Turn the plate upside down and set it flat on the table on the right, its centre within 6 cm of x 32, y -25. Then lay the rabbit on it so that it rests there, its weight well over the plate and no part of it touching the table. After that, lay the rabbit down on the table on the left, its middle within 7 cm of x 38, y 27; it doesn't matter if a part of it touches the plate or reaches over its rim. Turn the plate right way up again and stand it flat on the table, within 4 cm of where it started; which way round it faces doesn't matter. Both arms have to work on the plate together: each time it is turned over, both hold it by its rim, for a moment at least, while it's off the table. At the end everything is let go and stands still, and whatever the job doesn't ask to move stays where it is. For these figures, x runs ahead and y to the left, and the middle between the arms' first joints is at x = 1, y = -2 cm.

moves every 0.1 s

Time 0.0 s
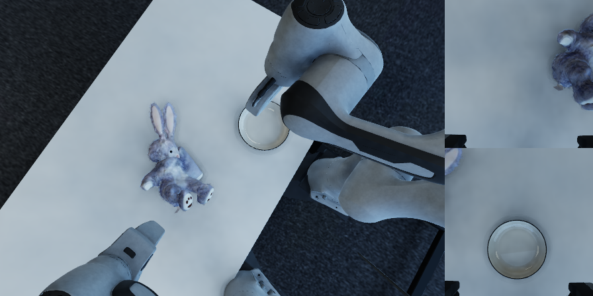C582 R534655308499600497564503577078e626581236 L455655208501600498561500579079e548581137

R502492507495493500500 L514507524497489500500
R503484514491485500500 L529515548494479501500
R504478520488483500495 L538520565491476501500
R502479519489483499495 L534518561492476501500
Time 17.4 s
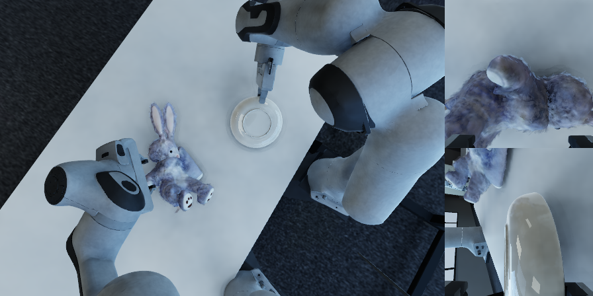C582 R534708318488549414506587548067e562590291 L452687256532594511468500595066e504577175

R500518494516500497512
R500519495517500497508
R501519494517501497500
R502515495516501497500
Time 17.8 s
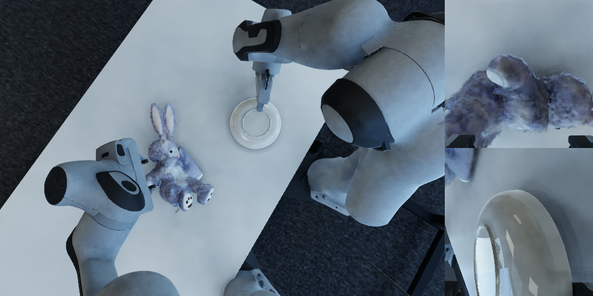C582 R534716317490568428509573568075e564586285 L452687256532594511468500595066e504577175

R502510495515501497500
R502503501508501498500
R503500506
R505500514
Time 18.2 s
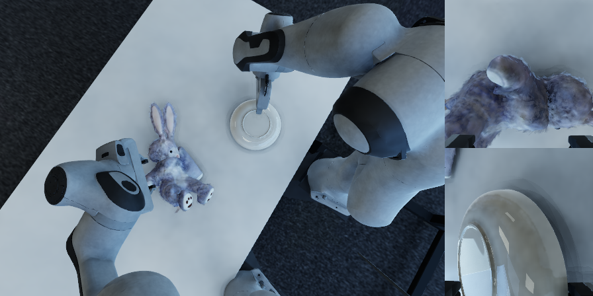C582 R534717318491575435510566575076e567584282 L452687256532594511468500595066e504577175

R504501517
R506482520501502500500
R510462524501503500500
R519451525502508499500
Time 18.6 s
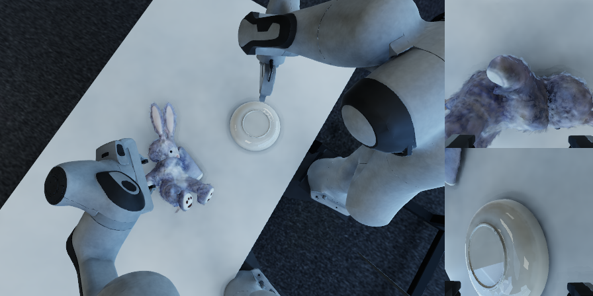C582 R537708328489576436513565575076e572582282 L452687256532594511468500595066e504577175

R525457523502511498500
R531470518504515498500
R533472517505517497500
R536470517506518498500
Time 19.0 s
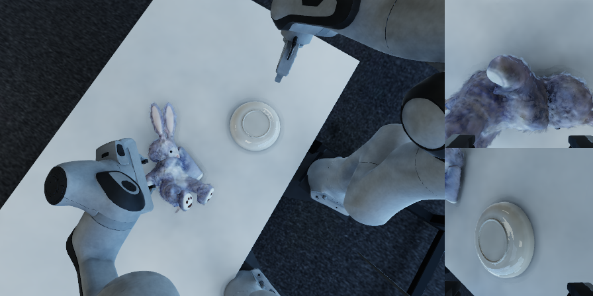C582 R549693337477580445531560574076e590576277 L452687256532594511468500595066e504577175

R536470517505518498500
R534472517505519497500
R534473517505519497500
R519484508503510498500
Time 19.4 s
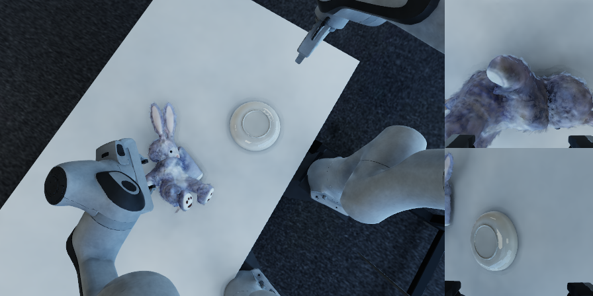C582 R563680345467584458551554567076e606575269 L452687256532594511468500595066e504577175

R506497500
R495506497
R497504500
hold
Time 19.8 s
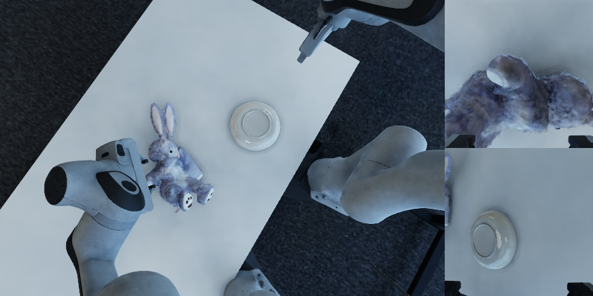C582 R563681345468585458552553567076e607575268 L452687256532594511468500595066e504577175

hold
R499502499
hold
hold
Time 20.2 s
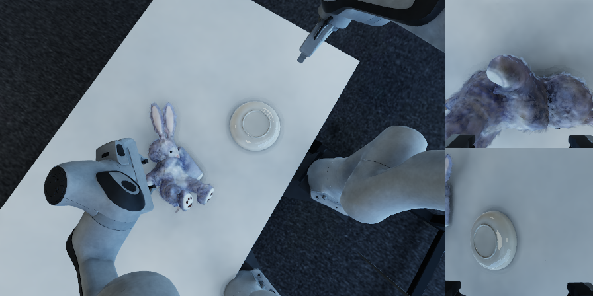C582 R563681345468585458552553567076e608575268 L452687256532594511468500595066e504577175

hold
hold
L494512496
L487524493500498500500
L482533491500497500500
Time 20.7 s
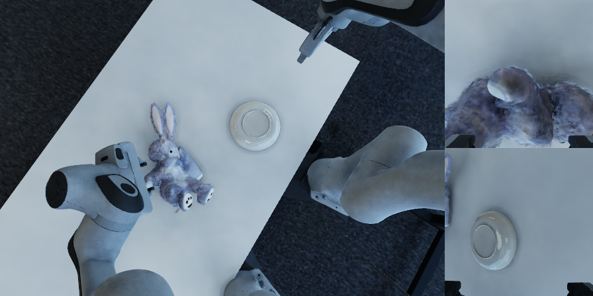C582 R563681345468585458552553567076e608575268 L449693254533594512466500594066e501578176

L484529493
L491515497
L497512500
L500514501500499500500
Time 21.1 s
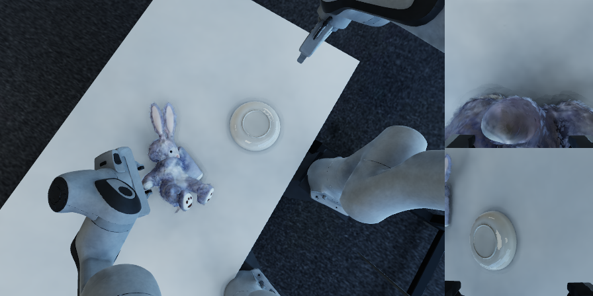C582 R563681345468585458552553567076e608575268 L446700253533594512465500594066e495580177

L501518501
L501511501
L501506502
L502506502
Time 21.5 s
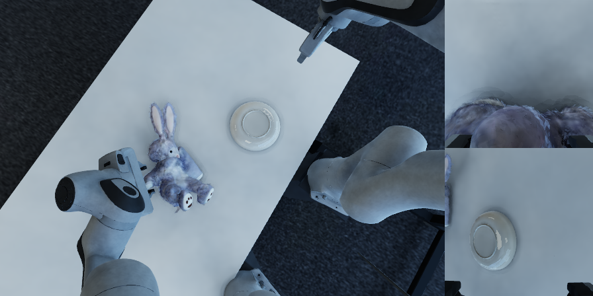C582 R563681345468585458552553567076e608575268 L447704253533594512464500593066e492581179

L502509501
L502510501
L501508501
L501508502
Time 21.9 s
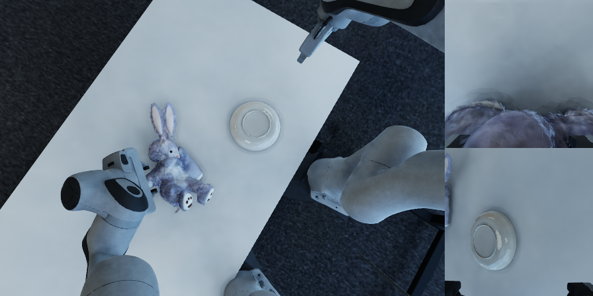C582 R563681345468585458552553567076e608575268 L448707253533594513464500593066e491582179

L501506501
L500504501500500501460
L499501500500500501460
L499501500499501501460
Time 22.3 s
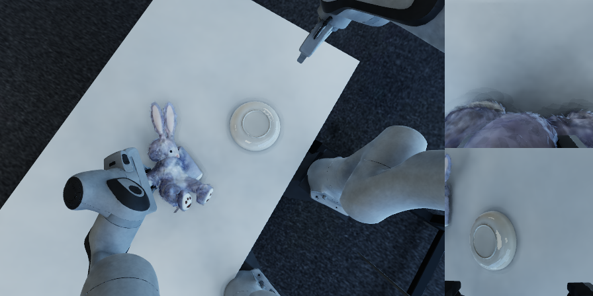C582 R563681345468585458552553567076e608575268 L448708254532594513464500593044e490582180

L499501500499501500460
L499501500499500500460
L499501500500500500460
hold
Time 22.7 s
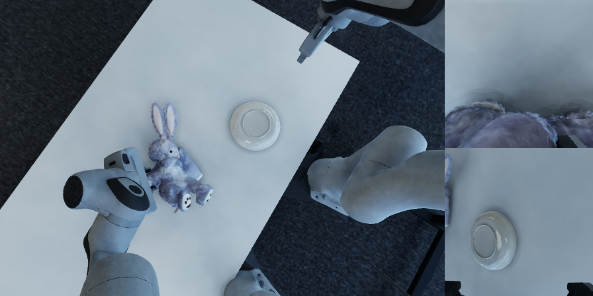C582 R563681345468585458552553567076e608575268 L448708254532594512464500593044e491582180

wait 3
L503481502
L506461503
L517451508
L526458512500499499490
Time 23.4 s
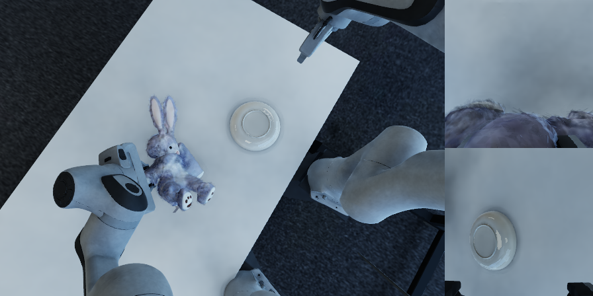C582 R563681345468585458552553567076e608575268 L451694256532594512464500593044e500578177

L542480521500498498490
L552489526500497498490
L560494530499496499490
L558495530499495500490
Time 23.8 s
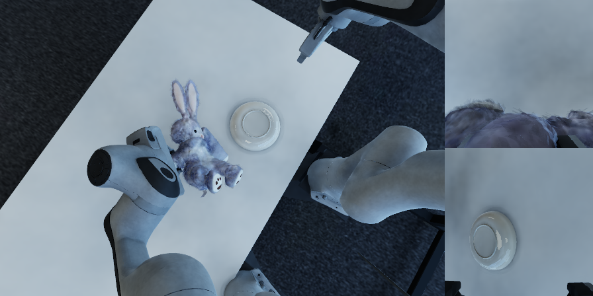C582 R563681345468585458552553567076e608575268 L473690268533594513460502592044e509576177

L557498529499496499490
L556499529500496498490
L557499530500495498490
L557499531500495498490
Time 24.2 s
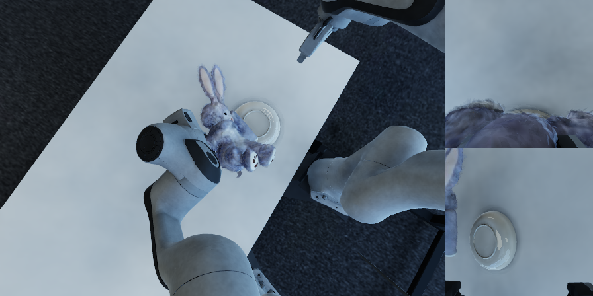C582 R563681345468585458552553567076e608575268 L496690280534593514454503589044e512577180

L552503529500496499490
L547507526500496499490
L538514522499497499490
L535516520499498499490
